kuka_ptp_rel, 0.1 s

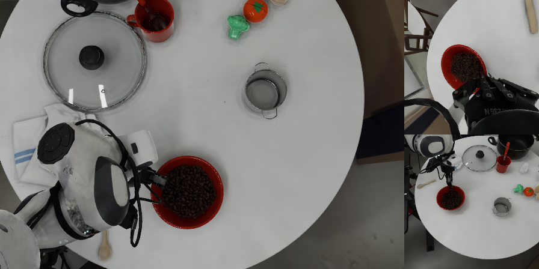R joints 18 25 -24 -139 -42 157 41, 460 -104 46, -4 -41 -91, 8 91 -41, 4. Camera 478 -192 979, 12 3 -99, 30 -95 1

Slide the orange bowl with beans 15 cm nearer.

PTP_REL {A1 0.01, A2 0.00, A3 0.13, A4 0.14, A5 0.18, A6 -0.31, A7 -0.18}
GRIP(43.7)
